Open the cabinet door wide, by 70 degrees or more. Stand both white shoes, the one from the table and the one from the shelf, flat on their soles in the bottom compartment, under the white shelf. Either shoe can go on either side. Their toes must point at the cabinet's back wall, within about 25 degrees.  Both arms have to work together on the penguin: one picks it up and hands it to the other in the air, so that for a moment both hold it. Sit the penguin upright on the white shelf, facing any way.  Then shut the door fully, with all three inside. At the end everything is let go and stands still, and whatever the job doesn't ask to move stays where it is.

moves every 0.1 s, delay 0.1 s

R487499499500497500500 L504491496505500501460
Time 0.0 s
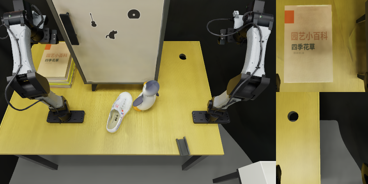C559 R612673426499588548600502500098 L390672425499589546600501500098

R475499498499494501500 L508482491510500502460
R463498494499492501500 L512471485516500503460
R459497490499492501500 L514463481519500503477
R463495489500493501500 L513467481518499502489
R465494485501494501500 L512470482517499501500
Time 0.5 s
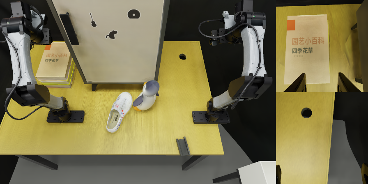C559 R599673425491588546599504512098 L394664420498580560600503499037

R464494482501494501500 L511472481517499501500
R465494481501494501500 L510473481516499501500
R467495479501493501500 L511473478517500500500
R468496477500493500500 L511473477517501499500
R469496476500493500500 L511475478516501499500
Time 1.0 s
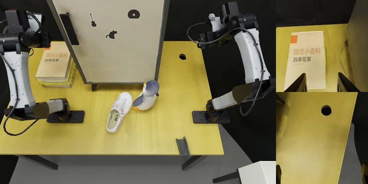C559 R583672419483588544596505526098 L399653411498564577600505498037

R471495475501493501500 L513474478517503498500
R472494473501493501500 L513476480516505497500
R475494472501494501500 L513478480514505497500
R476494470501493501500 L516478479514508497500
R477493468502493502500 L515478480513509496500
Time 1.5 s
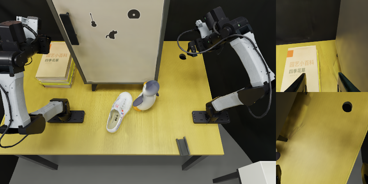C559 R568672408476589539591506541098 L405643401508546589599503490037

R480493469502493502500 L511480481513507496500
R481494468502494502500 L512480481512509496500
R481496467501494502500 L516481480511513496500
R482497469501495502500 L519482481510515496500
R482500471502497501500 L518481480510516496500
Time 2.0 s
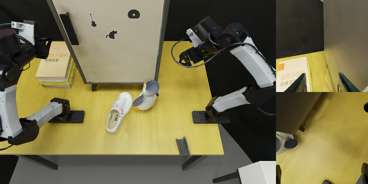C559 R556670394468588535583508556098 L410637394521532592597502477037

R480503472502499501500 L517480479510516495500
R481505476502500500500 L516480480509515495500
R478509481503504500500 L513479480509515495500
R473513484503506499500 L515478479509517495500
R473513488504507500500 L512477478509516494500
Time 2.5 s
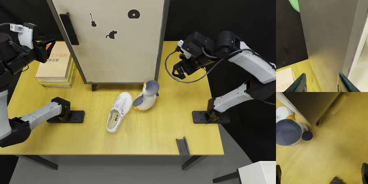C559 R546673381465588532578508563098 L417633388542524588590501457037

R472515491505510500500 L508477477509515494500
R472517492506511501500 L508476476509516493500
R474517494506511501500 L506477478509514493500
R475519493507512501500 L504477477508515493500
R476518492508511502500 L503478476507515493500
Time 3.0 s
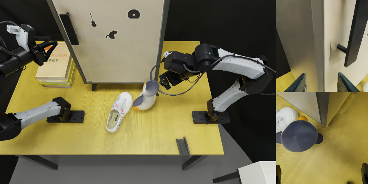C559 R534681375469588537582504557098 L422628382562515577578500437037

R477517493508511502500 L501479477507514492500
R485510498507509502500 L497482483506509493500
R488507498507508503500 L496484484505508494500
R489506497507506504500 L496485486504507494500
R488508495506505503500 L495484487505506494500
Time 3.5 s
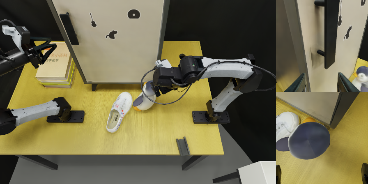C559 R526687372472585545587502550098 L424625376575509566566500425037

R490508497506504502500 L494484487505506494500
R492506497505504502500 L493485488504505494500
R493504498505503502500 L493486489504504494500
R493503498505503502500 L492486490504503494500
R493504498505502502500 L492486490504503495500
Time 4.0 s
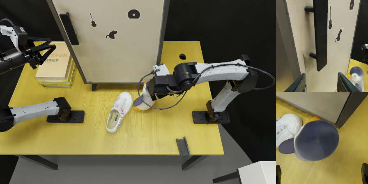C559 R523691369473583548588502547098 L425623374580506560560500420037

R493505498505502502500 L493487490503504495500
R494503499505502501500 L493487491503503495500
R496501500504501501500 L493489493503502496500
R497499501504501501500 L493490494503500496500
R498498501503500501500 L493490495503500496500
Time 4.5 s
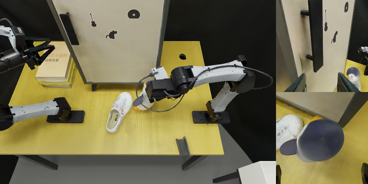C559 R521692368473582551589502545098 L425622372582505557557500418037

R498498501503500501500 L493490495503500496500
R498498501503500501500 L493490495503500496500
R498499501 L493492495502500496500
L495494496502500497500
L498497498
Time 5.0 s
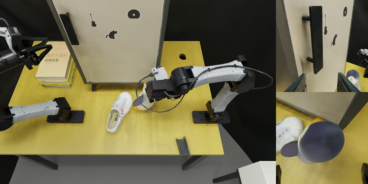C559 R521692369472581552589502545098 L423620371582501557557500418037

hold
hold
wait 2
R498506505
R496513510
R495520517
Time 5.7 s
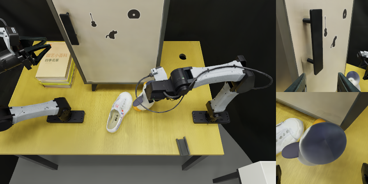C559 R520693369471580553589502545098 L423620371582500557557500418037

R496522522
R499516519
R500514515499499497500
R498512512
R498512512
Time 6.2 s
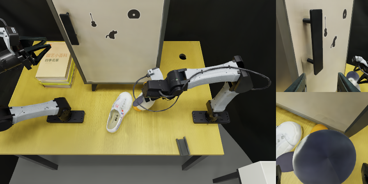C559 R517701375471579554590502544098 L423620371582500557557500418037

R500509509499498498500
R500508507498498498500
R500508507498499498500
R500508508
R500508508
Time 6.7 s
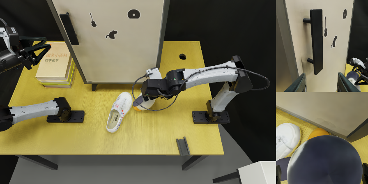C559 R516704377471579554589502545098 L423620371582500557557500418037

R499509507
R499508507
R500506505
R501504504
R501503503
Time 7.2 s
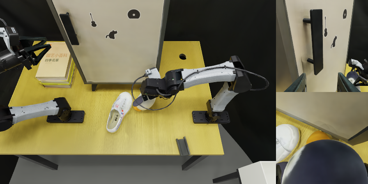C559 R515707379471579554589502545098 L423620371582500557557500418037

R501502503
R501502503
R501502503
R501502502
hold
hold
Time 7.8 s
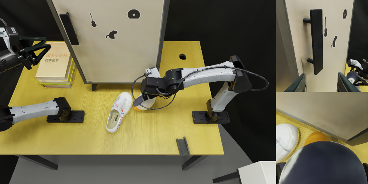C559 R515707380472580553589501545098 L423620371582500557557500418037

hold
hold
hold
R500499500500500500460
R500499500500500500460
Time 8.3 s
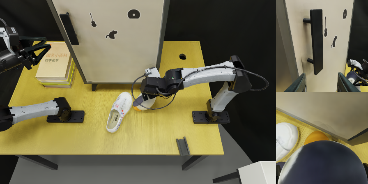C559 R516707380472580552589501545090 L423620371582500557557500418037

R500499500500500500460
R500499500500500500460
R500499500500500500460
R500499500500500500460
hold
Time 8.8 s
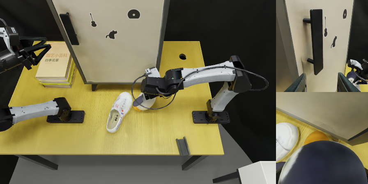C559 R516707380472580552589501545079 L423620371582500557557500418037

hold
R504490495
R507482490
R513471483500499501490 L506500505
R515463478500497504490 L511499510500499500500
R511460478500496508490 L513500512
R514458479500493511490 L519501517498498502500
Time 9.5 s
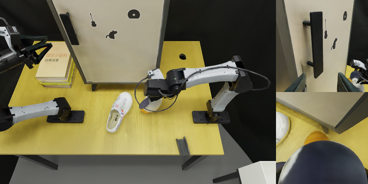C559 R523705375479583552588493547079 L424619372582498557557500418037

R521461478500490511490 L525502523498498502500
R525466478500489509490 L528504525497498503500
R531475480500486506490 L527507524497498504500
R536485481501484503490 L522505521498498503500
R532490484501484502490 L517504516
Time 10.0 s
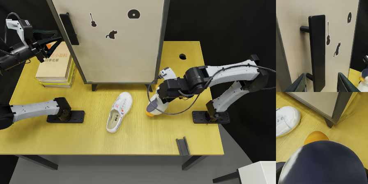C559 R532693367465581547581500559079 L432618378581498558558500419037

R531492486500484503490 L514503514
R530495488501484502490 L512503513
R530497489501484501490 L512503512
R520496492501488502490 L512504508
R516498494501490502490 L513504505499502502500
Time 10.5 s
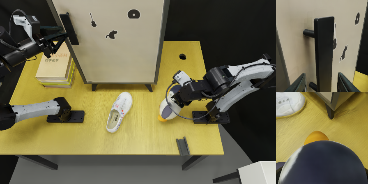C559 R544692362456581539567501574079 L436618383579499561561500421037

R514500495501491501490 L511504505
R515500496500491501490 L509504507
R513499497500492501490 L507504510499498502500
R511499497500493501490 L508503509
R510500496501493501490 L508504507
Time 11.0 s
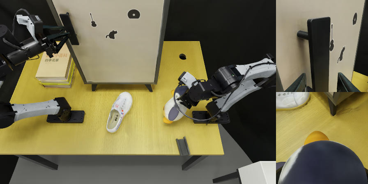C559 R550692361452581534560501580079 L438618383580498560560500420037

R510500496501493501490 L509504506
R510500497500494502490 L509504506
R508499498500495502490 L508503506
R505498498500496502490 L507504506
R503498498 L507503504
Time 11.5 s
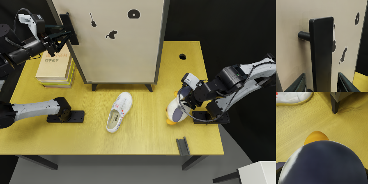C559 R553693360450581531555501584079 L439619385580499561561500420037

R502499498 L507503503
R502499499 L506503504
R502499499 L506503504
R501498500 L505503503
L503501501
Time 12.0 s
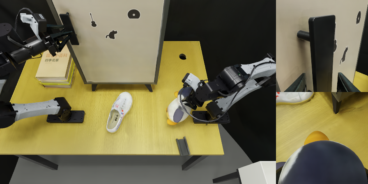C559 R553693359449580530553502585079 L440619386580500561561500420037

hold
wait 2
L501499492500504500500
L502499486500507500500
L503499477500512500500
L502498470500515500500
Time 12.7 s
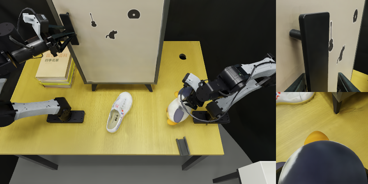C559 R554693359449580530553502585079 L441620384582501557557500418037

L501496464501519499500
L500494458501522498500
L500493457501523497500
L500492456501524497500
L500493459501523497500
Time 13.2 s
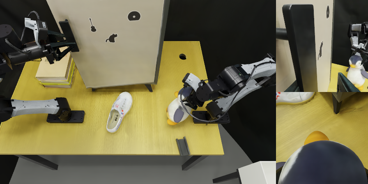C559 R554693359449580530553502585079 L445621373593503535535500406037

L499493462501522497500
L497493466501519497500
L497494469501517497500
L480493476501512497500
L464493483501507497500
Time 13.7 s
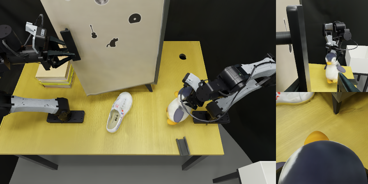C559 R554693359449580530553502585079 L447621361599503510510499401037

L459491493501501497500
L453487511501489494500
L454492520500482496500
L462496523500478497500
L472494525501476496500
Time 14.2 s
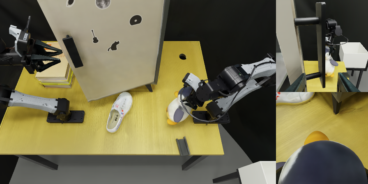C559 R554693359449580530553502585079 L434621358600504509509500400037

L479496526501474497500
L481498525501474498500
L480499523501475498500
L479499521501475498500
L479500521501475498500
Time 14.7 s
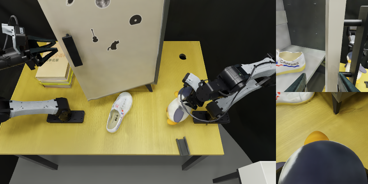C559 R554693359449580530553502585079 L429620369591502542542500409037

L480501521501475499500
L496503522501484499500
L512504523501493498500
L517507519
L523512511499504501500
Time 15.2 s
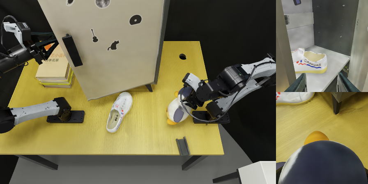C559 R554693359448580530553502585079 L430621378579499562562500421037

L531513503499511501500
L532515489499518501500
L529516476499523502500
L521512467499525501500
L517509462500526500500
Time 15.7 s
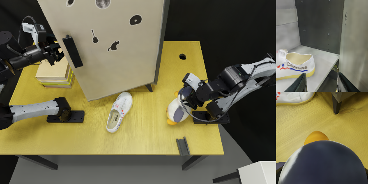C559 R553693359448580530553502585079 L441626377588501547547500412036

L513506459501526498500
L511505457501526498500
L514506457500526499500
L517506459500524499500
L510505476500513499500
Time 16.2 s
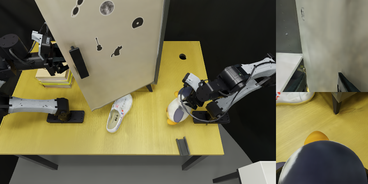C559 R553693359448580530553502585079 L448629360600501508508500400036

L512507482500509500500
L516508480500509500500
L516509480500509501500
L521512480500508502500
L525511477500509501500
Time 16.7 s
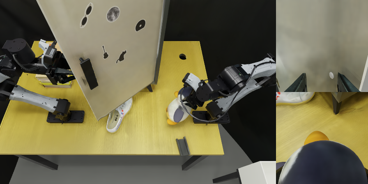C559 R553693359448580530553502585079 L454631348599499486486500401036

L528513472500511502500
L531516471500510503500
L532516471500509503500
L532516471500508503500
L521513481501505502500
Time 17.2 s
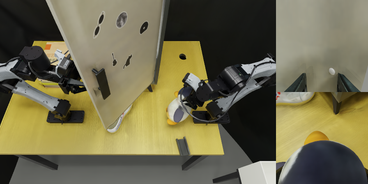C559 R553693359448580530553502585079 L466634337596499472472500404036

L522513482501504502500
L524509481500504500500
L529510478500504500500
L534516478500503502500
L536518480501502503500
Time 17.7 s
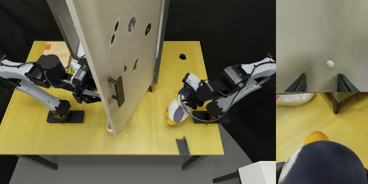C559 R553693359448580530553502585079 L478637328594498466466500406036

L533516483
L533514485
L535513486
L526506491
L525504493
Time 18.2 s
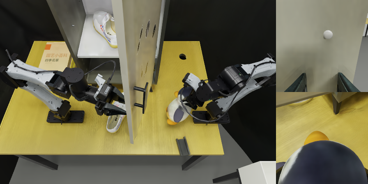C559 R553693359448580530553502585079 L494646320593503464464500407036

L522497495
L521493497499499497500
L513489499499499497500
L510488499499499497500
L509486500498499496500
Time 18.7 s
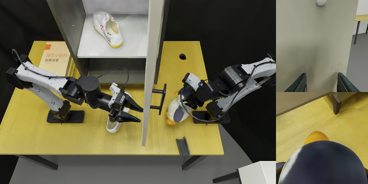C559 R553693359448580530553502585079 L503651317593506464464500407036

L510486500498499496500
L509489501499499497500
L508489502499499497500
L507488502499498497500
L508486503498498496500
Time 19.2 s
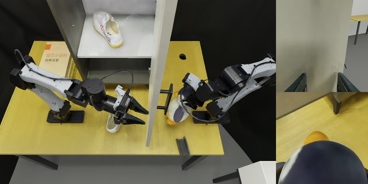C559 R553693359448580530553502585079 L507653315593506464464500407036

L508486503498498496500
L506486504499498497500
L503486505499498497500
L501484505499498497500
L500484506499498497500
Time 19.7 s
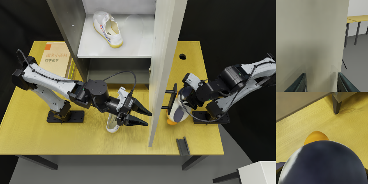C559 R553693359448580530553502585079 L509653314593505464464500407036

L500484506499498497500
L500485506499498497500
L500488505499498498500
L500494503
L499497502
L499499502
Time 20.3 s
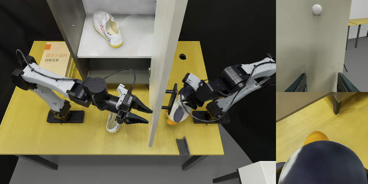C559 R553693359448580530553502585079 L509649315594502465465500406036

L499499502
L500498501
L499498501
L499498501
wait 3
L485498502500500499540
L471497504500501499540
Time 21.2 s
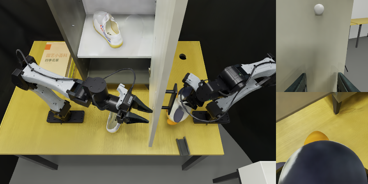C559 R553693359448580530553502585079 L509649316594502465465500406047

L461503511499498502540
L461513515498495507522
L473520511498495508511
L490526513495491511500
L504532518494487515500
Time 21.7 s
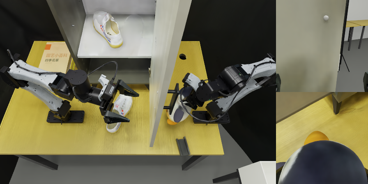C559 R553693359448580530553502585079 L495646323596503471471497404097

L511536522493484517500
L514529525491481516500
L513522528491479514500
L512517532491477512500
L509516534492476510500
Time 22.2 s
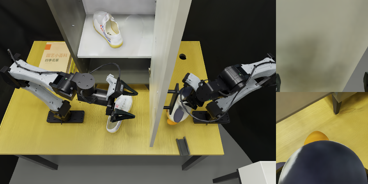C559 R553693359448580530553502585079 L498657331597524490493487401097

L508516535492476510500
L506517536493475510500
L504515536494475508500
L501513536495474507500
L498512536496473506500
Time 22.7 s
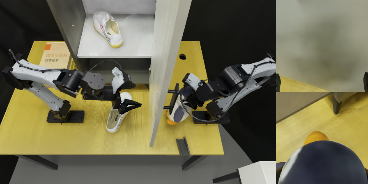C559 R553693359448580530553502585079 L499662344591539517525483405097

L496510537497472505500
L495509538498472504500
L493506539500472503500
L491505539501472502500
L488502538503472501500
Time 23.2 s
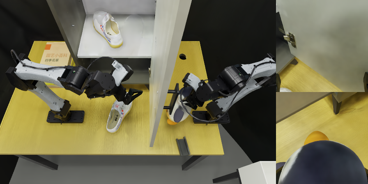C559 R553693359448580530553502585079 L496665358576547545557486419097

L487501538504472501500
L485498538506472500500
L484496539507472499500
L483493538509473498500
L482491537511473497500
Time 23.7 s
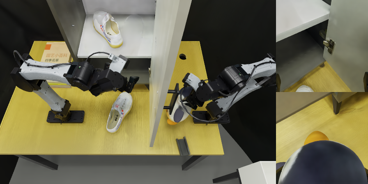C559 R553693359448580530553502585079 L490665373554547570581494442097

L481488536513474497500
L480487535514474497500
L488490524511482497500
L490489521512484496500
L489489519512486498500
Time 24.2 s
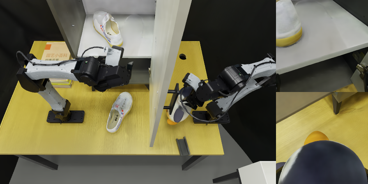C559 R553693359448580530553502585079 L483661386531536588594499467097

L489489520512486499500
L494492513509490499500
L491488516512488500500
L487484520516485500500
L491487516514488500500
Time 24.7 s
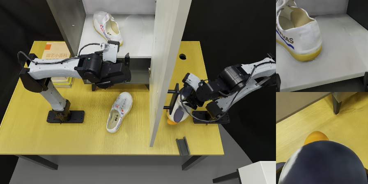C559 R553693359448580530553502585079 L478656393517525595598501482097

L498492508510493499500
L502497502506497500500
L503500501504498501500
L504502501503499502500
L504503501503499502500
